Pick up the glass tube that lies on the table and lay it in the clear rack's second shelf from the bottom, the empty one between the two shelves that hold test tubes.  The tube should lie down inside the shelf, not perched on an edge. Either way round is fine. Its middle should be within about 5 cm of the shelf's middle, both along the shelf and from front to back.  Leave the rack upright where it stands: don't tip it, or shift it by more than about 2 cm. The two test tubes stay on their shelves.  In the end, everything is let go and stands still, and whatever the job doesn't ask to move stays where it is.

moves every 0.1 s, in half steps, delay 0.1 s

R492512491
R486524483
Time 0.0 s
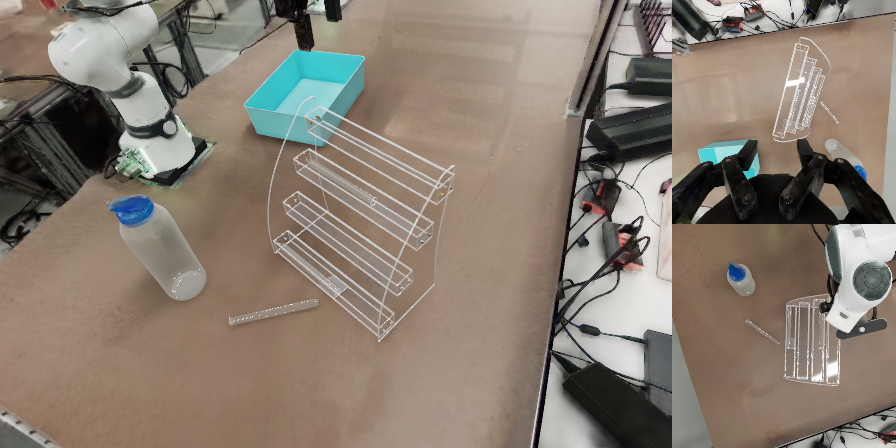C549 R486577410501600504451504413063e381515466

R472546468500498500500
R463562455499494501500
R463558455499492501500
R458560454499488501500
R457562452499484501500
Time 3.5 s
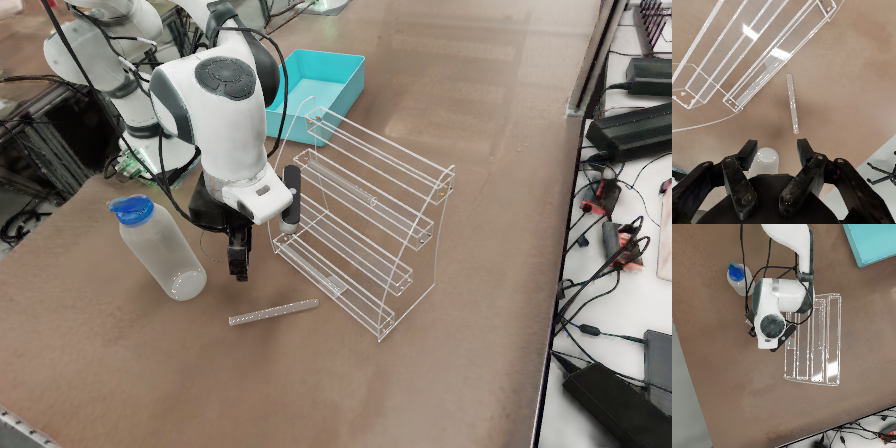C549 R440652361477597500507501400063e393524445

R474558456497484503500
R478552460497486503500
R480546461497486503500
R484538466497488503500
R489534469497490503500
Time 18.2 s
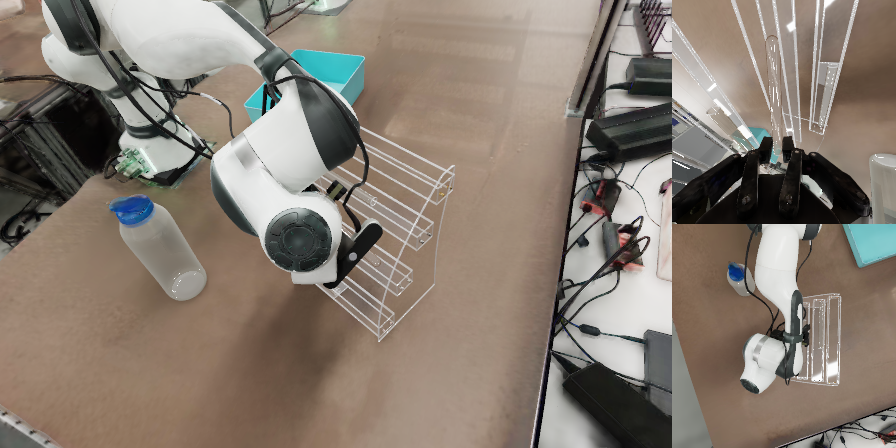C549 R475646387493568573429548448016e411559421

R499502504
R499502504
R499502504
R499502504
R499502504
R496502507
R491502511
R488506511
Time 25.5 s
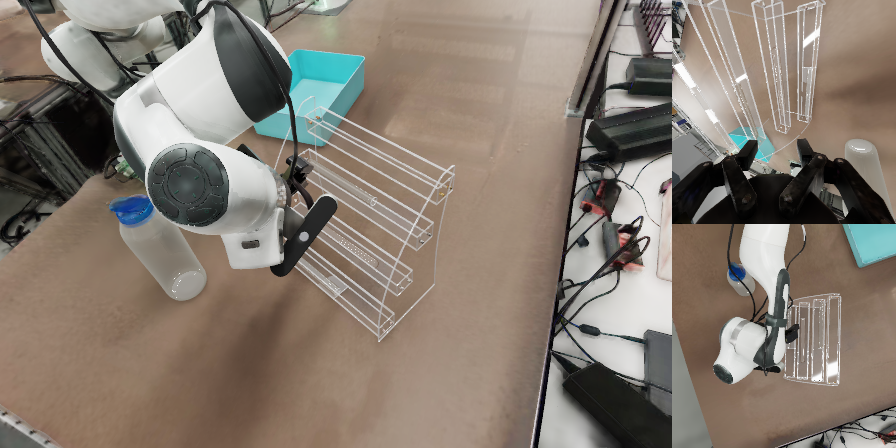C549 R464629375501576565434549444063e402544424

done
